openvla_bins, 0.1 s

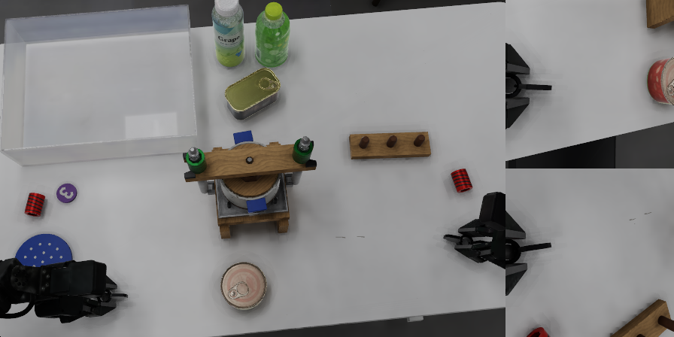R 369 125 1029, -49 13 86, 31 -90 32, 25. L -246 213 1000, 51 27 82, 3 94 -33, 25. Camera 1034, 0 -33 -94

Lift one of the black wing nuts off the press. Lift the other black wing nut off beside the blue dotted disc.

128 128 128 128 128 128 22 128 128 128 128 128 128 24
